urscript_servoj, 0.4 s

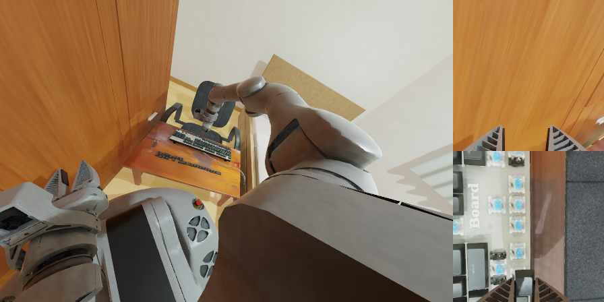R joints 40 -42 -141 -46 62 -28 43, 570 -518 54, 10 -10 -99, 72 -68 14, 14. L joints 122 -3 40 -155 15 14 18, 341 67 286, 93 -2 -36, 10 -95 30, 35. Base. Head -43 54. Camera 43 -22 687, 37 -64 -67, -56 -73 39
servoj([0.6932, -0.7285, -2.4552, -0.7969, 1.0764, -0.4938, 0.7463]) # right
rq_move(226) # right
servoj([2.1282, -0.0460, 0.6944, -2.7046, 0.2606, 0.2423, 0.3187]) # left
rq_move(180) # left
set_base([0.000, 0.000, 0.0000])
set_head([-0.7556, 0.9510])

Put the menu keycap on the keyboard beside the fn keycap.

servoj([0.6742, -0.7210, -2.4498, -0.7820, 1.0811, -0.4871, 0.7421]) # right
rq_move(234) # right
rq_move(179) # left
set_head([-0.7562, 0.9482])
